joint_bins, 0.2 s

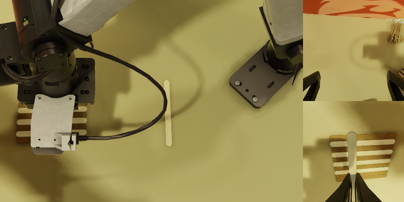R joints 61 108 77 -52 0 -77, 179 12 54, 5 9 -99, 66 74 10, 8. L joints 13 77 98 -83 6 10, 275 355 309, 48 0 -88, 1 -100 1, 98. Camera -88 74 737, 24 -22 -94, -69 -72 0

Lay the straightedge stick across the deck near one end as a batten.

128 134 129 126 129 128 11 128 128 128 128 128 128 255
